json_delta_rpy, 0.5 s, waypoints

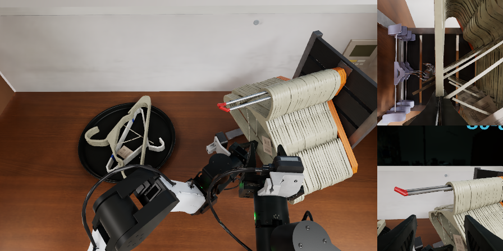R 243 -152 365, 99 -6 14, -6 -100 0, 52. L 391 -193 155, 71 -70 -2, 2 -1 100, 3. Camera -7 -7 779, 60 2 -80, 1 -100 -1

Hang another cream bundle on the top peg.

{"right": {"position": {"x": -0.1, "y": -0.1, "z": -0.1}}, "left": {"position": {"x": 2.7, "y": -1.8, "z": 5.8}, "rotation": {"roll": -0.6, "pitch": -0.4, "yaw": 0.1}, "grip": 0.00}}
